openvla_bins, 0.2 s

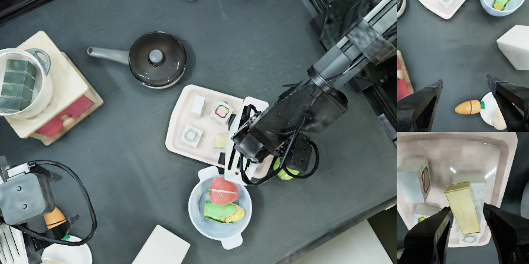R 63 25 697, -12 12 98, -29 94 -16, 35. L -207 103 534, 49 -7 87, 40 90 -16, 59. Camera 723, 0 -17 -98

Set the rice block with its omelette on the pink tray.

125 130 126 126 126 128 107 128 128 128 128 128 128 255
